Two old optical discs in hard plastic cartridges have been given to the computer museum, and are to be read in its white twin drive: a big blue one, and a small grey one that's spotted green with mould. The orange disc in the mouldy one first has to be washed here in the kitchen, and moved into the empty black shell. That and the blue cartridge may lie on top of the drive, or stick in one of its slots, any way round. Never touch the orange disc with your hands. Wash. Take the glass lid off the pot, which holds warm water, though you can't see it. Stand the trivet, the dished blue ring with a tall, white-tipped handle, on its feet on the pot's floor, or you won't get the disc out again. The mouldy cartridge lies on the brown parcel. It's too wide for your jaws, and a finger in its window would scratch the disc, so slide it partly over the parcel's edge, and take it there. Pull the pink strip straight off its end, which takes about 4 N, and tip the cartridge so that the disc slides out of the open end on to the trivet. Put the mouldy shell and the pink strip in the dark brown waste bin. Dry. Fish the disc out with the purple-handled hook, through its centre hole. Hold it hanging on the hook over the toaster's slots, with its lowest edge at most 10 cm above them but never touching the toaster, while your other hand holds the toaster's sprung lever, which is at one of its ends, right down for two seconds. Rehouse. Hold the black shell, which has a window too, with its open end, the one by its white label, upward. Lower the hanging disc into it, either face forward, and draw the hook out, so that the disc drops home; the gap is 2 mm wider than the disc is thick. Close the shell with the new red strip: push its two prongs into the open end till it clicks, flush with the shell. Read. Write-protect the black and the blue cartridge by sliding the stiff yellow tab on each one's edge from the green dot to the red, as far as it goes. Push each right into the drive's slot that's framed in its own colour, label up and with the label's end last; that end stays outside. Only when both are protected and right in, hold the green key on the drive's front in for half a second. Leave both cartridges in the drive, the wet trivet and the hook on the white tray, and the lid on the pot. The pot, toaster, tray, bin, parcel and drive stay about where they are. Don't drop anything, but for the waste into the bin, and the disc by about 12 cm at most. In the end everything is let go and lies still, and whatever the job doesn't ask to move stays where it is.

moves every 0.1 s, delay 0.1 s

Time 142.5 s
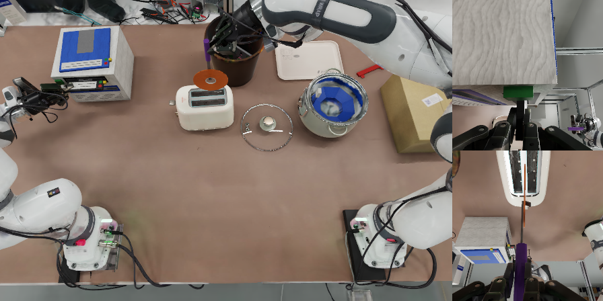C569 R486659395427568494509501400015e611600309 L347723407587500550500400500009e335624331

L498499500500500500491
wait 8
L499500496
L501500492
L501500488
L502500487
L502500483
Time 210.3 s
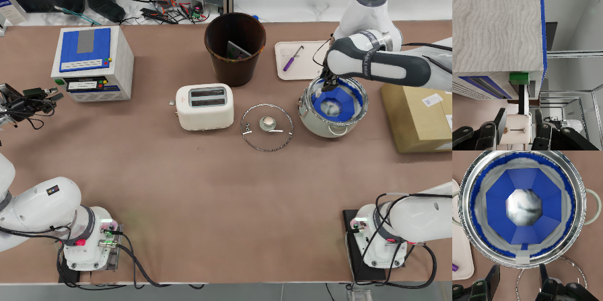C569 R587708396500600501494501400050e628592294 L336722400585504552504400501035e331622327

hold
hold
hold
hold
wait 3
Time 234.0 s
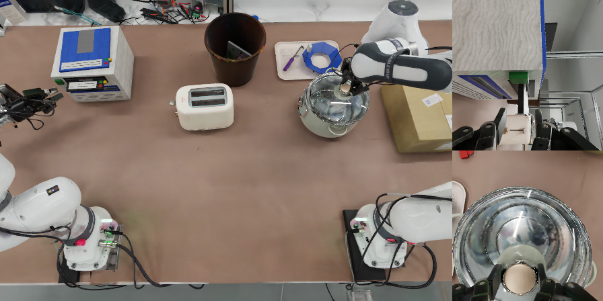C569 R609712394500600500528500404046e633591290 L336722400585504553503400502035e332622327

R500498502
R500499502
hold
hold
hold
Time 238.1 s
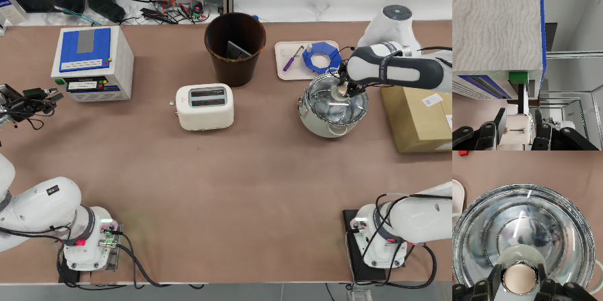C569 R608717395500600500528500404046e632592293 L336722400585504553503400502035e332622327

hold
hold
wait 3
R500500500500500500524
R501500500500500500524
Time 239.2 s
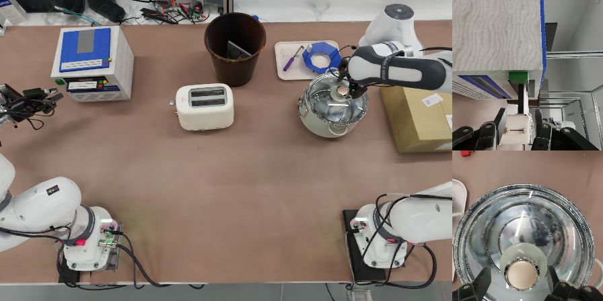C569 R608715395500600501528501404070e632592292 L336722400585504553503400502035e332622327

R501506498
R501505499
R501504501
R500503502
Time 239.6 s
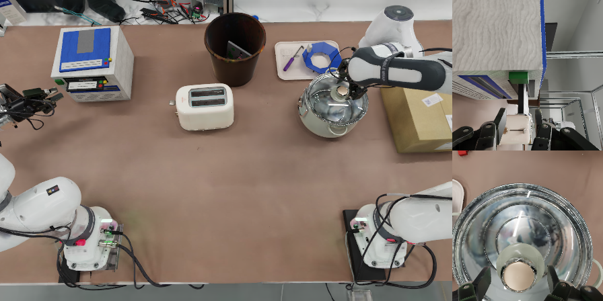C569 R608716394500600500528500404070e632592292 L336722400585504553503400502035e332622327

R500502503
R500502503
R500502503
R500502503
R500501503
R499500503
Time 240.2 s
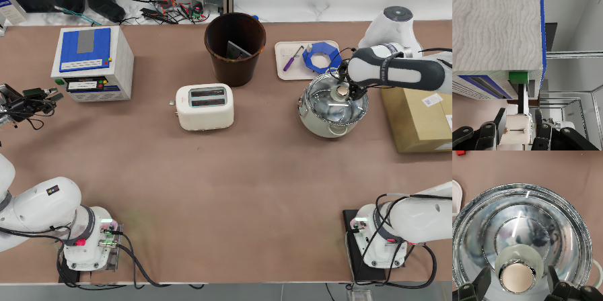C569 R608717394500600500527500404070e632592292 L336722400585504553503400502035e332622327

R499499504
R499499504
R499499503
R500500502
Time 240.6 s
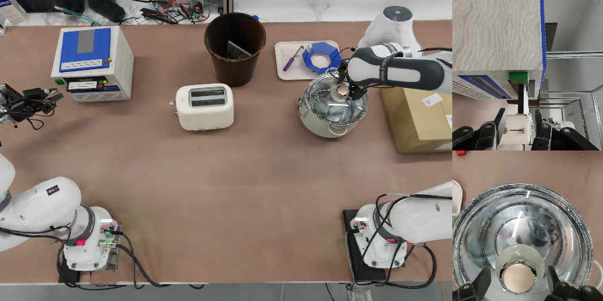C569 R608717394500600500527500404070e632592293 L336722400585504553503400502035e332622327

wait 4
R500490500
R500480500
R504467502
R508456502499499499500
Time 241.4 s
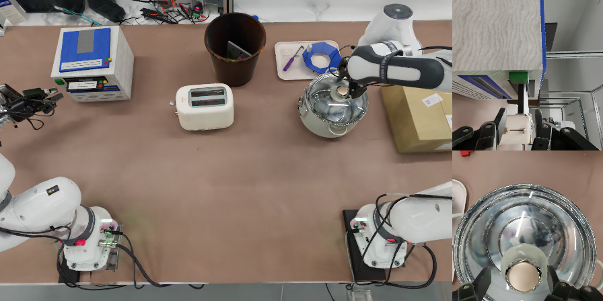C569 R608715396500600501527501404070e632592293 L336722400585504553503400502035e332622327

R519462512
R528473521499497498500
R542491535499495497476
R552507545499495496476
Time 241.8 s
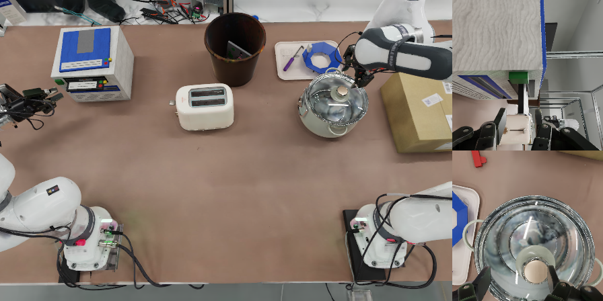C569 R611706402500600502527502404069e633592293 L336722400585504553503400502035e332622327

R557523553498495496478
R559534557497495496493
R556541559498495497500
R552545559498496499500
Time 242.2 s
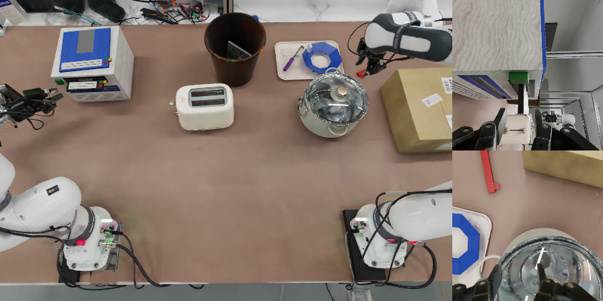C569 R628710415503600501530500405046e632595305 L336722400585504553503400502035e332622327

R550546557498495500500
R549546556499494501500
R548546555499493502500
R547546554499492502500
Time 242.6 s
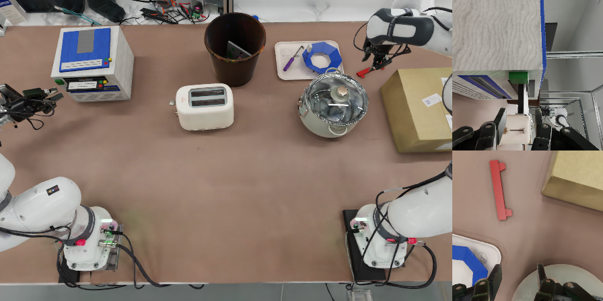C569 R643725431503600500533499406046e631605324 L336722400585504553503400502035e332622327

R543544550499491502500
R538543547500491503500
R527539538500493503500
R519535530500494503500
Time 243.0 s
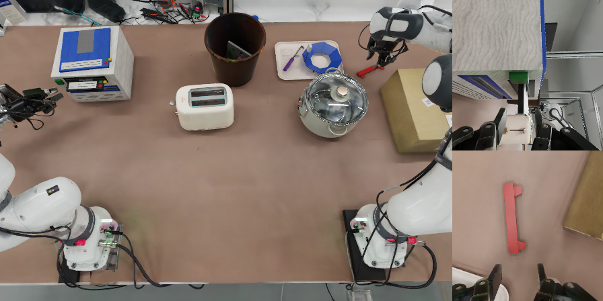C569 R657739444503600499540498408046e635618338 L336722400585504553503400502035e332622327

R510527519500496503500
R503519512500497502500
R500509507501498502500
R499501504501498502500
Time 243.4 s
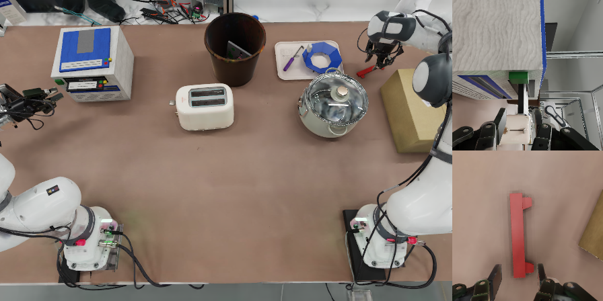C569 R661749449502600499542498409046e637626345 L336722400585504553503400502035e332622327

R499497503501498502500
R500495502
R501496501
R501496501
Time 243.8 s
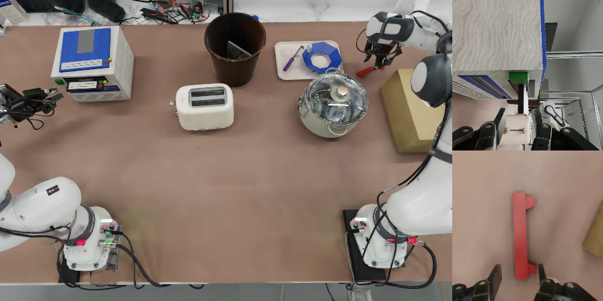C569 R660749450502600499542498409046e637627346 L336722400585504553503400502035e332622327

R501497500
R501497499
R500498499
R499498498
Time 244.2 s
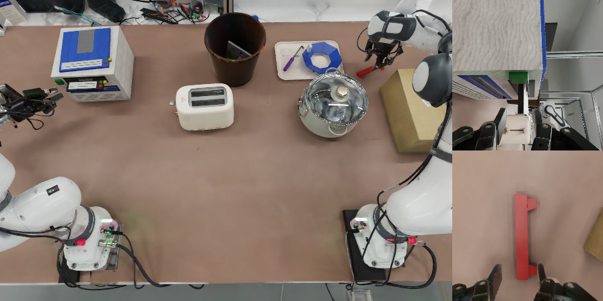C569 R661749450501600500544499410046e638627346 L336722400585504553503400502035e332622327

R498498498
R498498498
R499498498
R499498498
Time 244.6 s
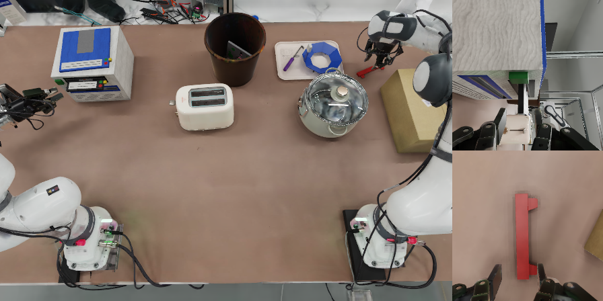C569 R661749450500600500544500410046e638627346 L336722400585504553503400502035e332622327

R500498498
R500499497
R500500497
R500500497
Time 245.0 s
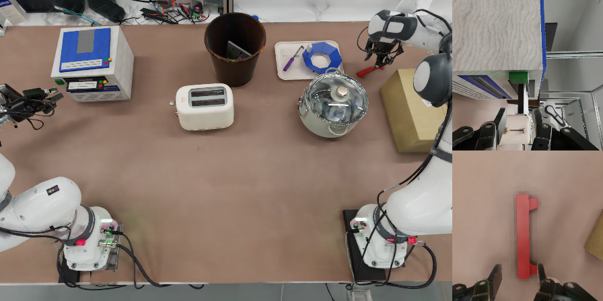C569 R661748450500600500544500410046e638627346 L336722400585504553503400502035e332622327

R500500497
R500500497
R500500498
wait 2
R501507500
R502515501500501500500
R503522502
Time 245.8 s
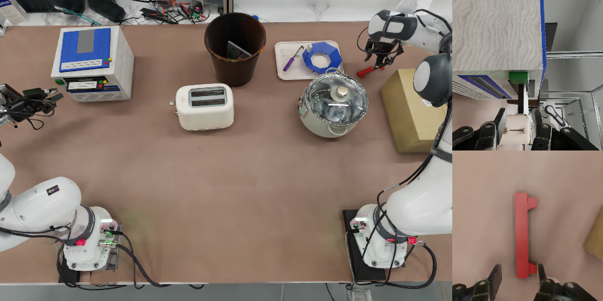C569 R660749450500600499544499410046e638627346 L336722400585504553503400502035e332622327

R504529505
R504531507
R504532509
R503529511
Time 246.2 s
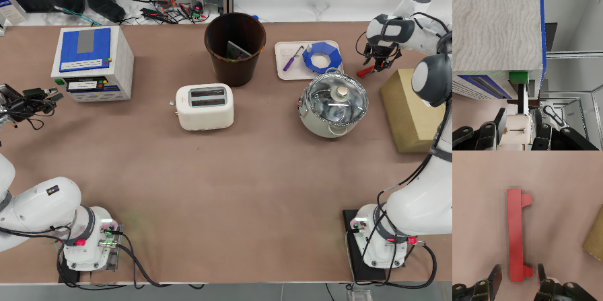C569 R661754448500600497543498410046e638629347 L336722400585504553503400502035e332622327

R502525512
R502518513
R502513513
R502509514503501500500
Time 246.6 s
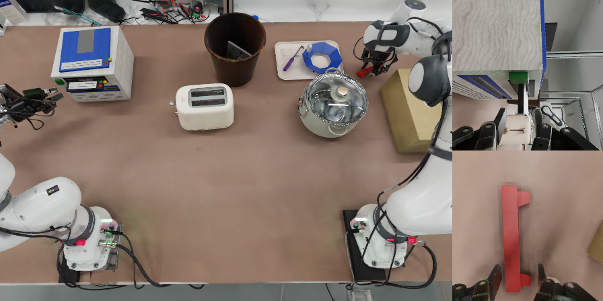C569 R661759447500600497543497410046e638631348 L336722400585504553503400502035e332622327

R502508514503501500500
R502508514
R502508513
R502507512
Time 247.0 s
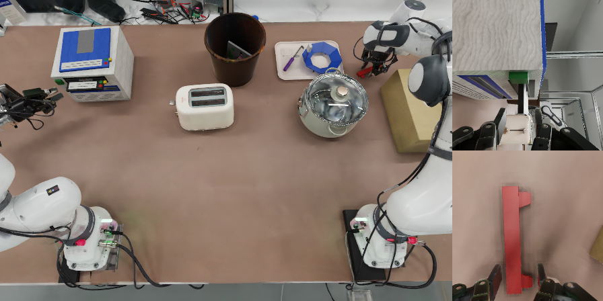C569 R661759448500600498543498410046e639632349 L336722400585504553503400502035e332622327

R501506509
R501504506
R500502503
hold
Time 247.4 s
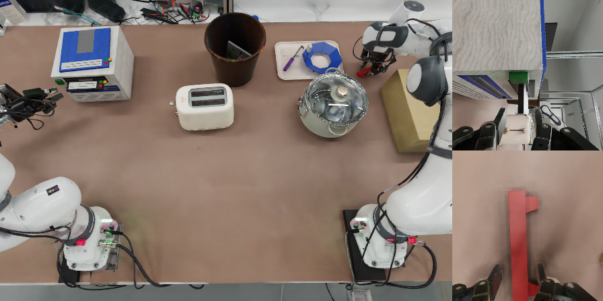C569 R662761450500600500543500410046e639634350 L336722400585504553503400502035e332622327

R499498500
R499497499
R499498498
R500498497
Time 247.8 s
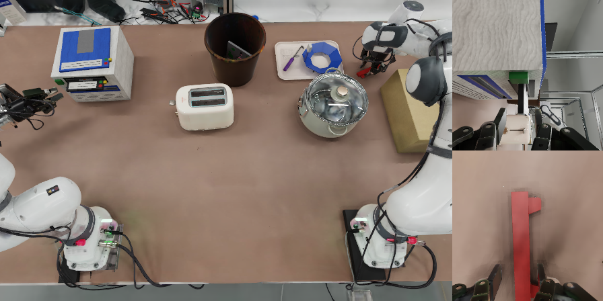C569 R661761451500600500543500410046e639635350 L336722400585504553503400502035e332622327

R500499497
R500499497
R500499497
R500499497
R500499497
R500499497
R500499497
R500499497
R500499497
R500499497
R500499497499500500460
R500498498499500500460
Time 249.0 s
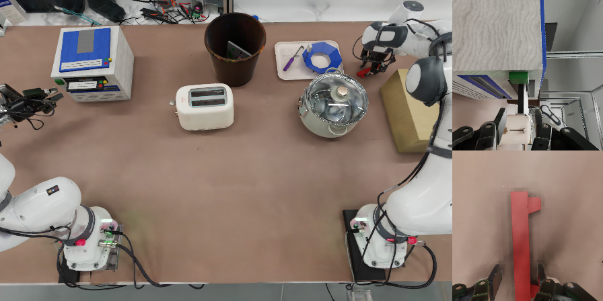C569 R661761451500600500542500409045e639635350 L336722400585504553503400502035e332622327

R500498498500500500460
R500498498500500500473
R500499498500500500481
R500499499500500500481
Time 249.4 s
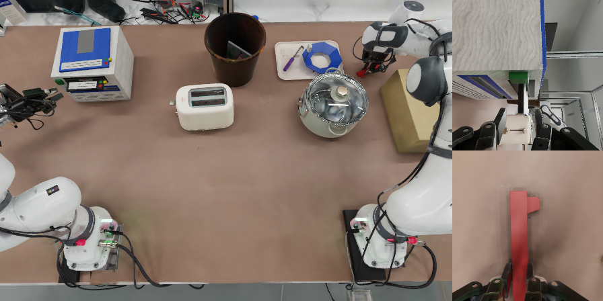C569 R661761451500600500542500409020e639634350 L336722400585504553503400502035e332622327

R500499500500500500481
hold
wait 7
R500490501 L499493494498504503500
R500480501 L497486488496507506500
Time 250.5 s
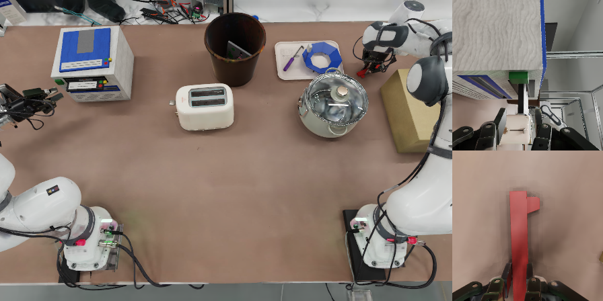C569 R661761450500600500542500409020e639633350 L336722399585504552504400502035e332621326

R493465500500498500490 L508471479495515509500
R486453498500496500490 L520455473494521511500
R472447495499492499490 L543448475496523509500
R461447492499488499490 L561447478498522507500
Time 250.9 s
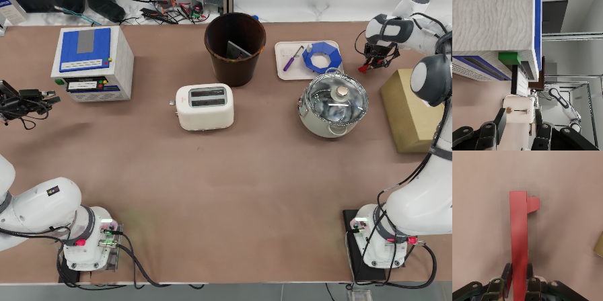C569 R659752451499600500543501410020e639629347 L338716393592513537512401505035e335617324

R449448488499484498490 L576454481501520503500
R442449486499481498490 L586462480502518500500
R439450482500479498490 L590469480502516498500
R438451481500478498490 L589472481502514498500
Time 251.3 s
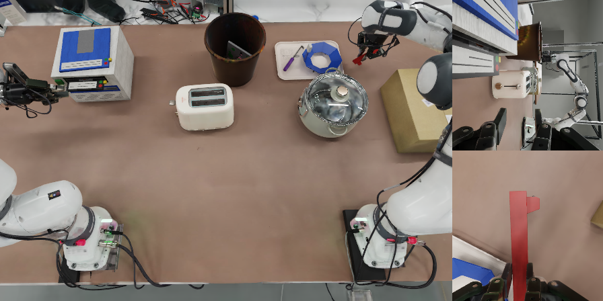C569 R643735450499600500554500416020e634620340 L358703389597516516516401501035e345608319

R439454478500477498490 L587474483502513499500
R439456476500477499490 L586476485503512500500
R438461474500477499490 L586477487503511500500
R438464473501477499490 L587478489503509500500
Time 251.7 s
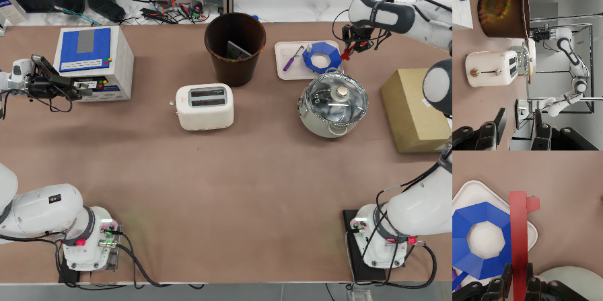C569 R622721444498600499570501429020e629612332 L383696385599513499512401496035e354603315

R437469471501477498490 L588479493503507499500
R436472469502476498490 L588480496503506499500
R435476466502476498490 L588481497503505499500
R436479465502476499490 L587482498503505500500
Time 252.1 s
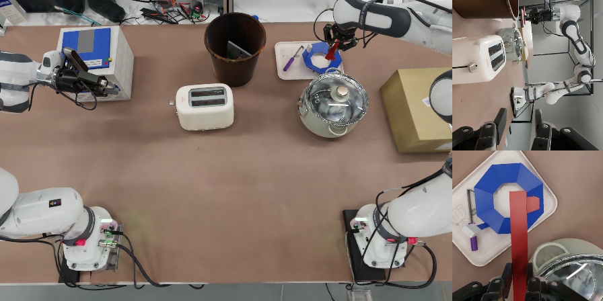C569 R600711436498600500583502445020e625606324 L409691382598512485510401491035e361600312

R436482463502476499490 L586483498502504501500
R437484462502476499490 L586484499501504501500
R438487461503476499490 L586485500500503502500
R438489460503477499490 L586486503499502503500
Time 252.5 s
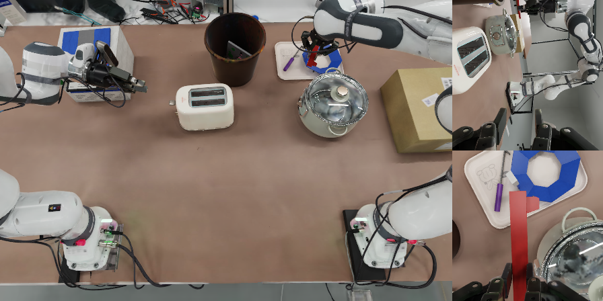C569 R578705424497600500593503464020e622602317 L435687381596512476510401488035e368599311

R438490460504477500490 L585487506498502505500
R438491460504476501490 L585488509497502506500
R438492461505476501490 L580490510496501506500
R437492462506476502490 L575493511495500506500
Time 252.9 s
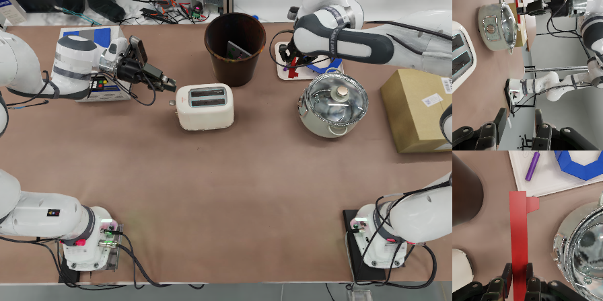C569 R557702409496600500599504485020e619599311 L460684380594518470515402489035e375599310

R436492463506476502490 L564497510495499504500
R436491463506476503490 L554501509496499502500
R436488463506476504490 L541503508497498500500
R435486464507476504490 L531503507498497499500
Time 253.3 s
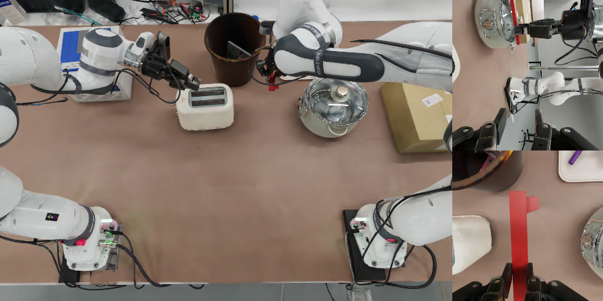C569 R536700394493600502599507507020e616598306 L478683379591523466521403491035e380600312

R436483465507476505490 L520502508498496498500
R435480465507476505490 L513499508498496498500
R439477470507477505490 L509498508499496498500
R442475475507479506490 L508497509499496499500
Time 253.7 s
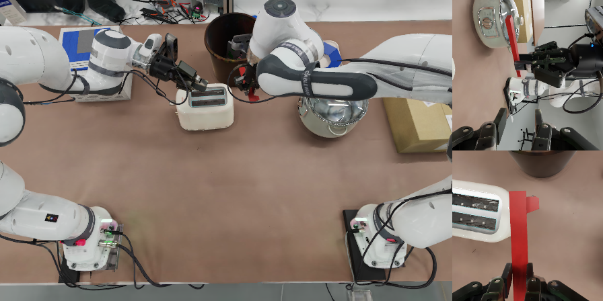C569 R517696380488599504595510530020e613598303 L482685379591522466521403492035e381601314

R450476484506482506490 L508496509499496499500
R456478490505484505490 L508496508499496499500
R466482497504488504490 L508497506499497499500
R472486502504490503490 L506499503
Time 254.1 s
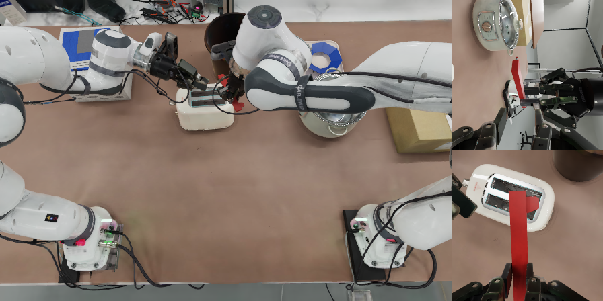C569 R504690370483598505588513545020e611597300 L483684380592522468520402493035e381601314

R480491507503493502490 L503500502
R485495509502495502490
R488497511502496501490
R489498511501497501490
